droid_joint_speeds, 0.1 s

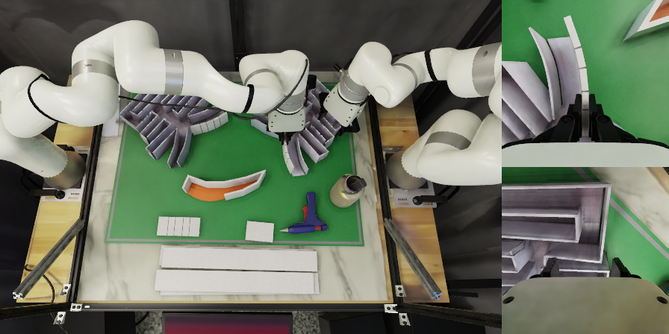R joints -34 -30 -10 17 38 -266, 130 -294 70, -10 14 -99, -78 -63 -1, 68. L joints 11 56 -126 -12 71 -78, 79 -151 79, -18 -3 -98, -4 100 -2, 7. Camera -332 -57 970, 34 1 -94, 0 -100 -1

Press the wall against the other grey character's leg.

[0.02, 0.09, -0.01, 0.04, -0.10, -0.03, 0.21, 0.00, 0.09, -0.01, -0.01, -0.12, 0.01, 1.00]
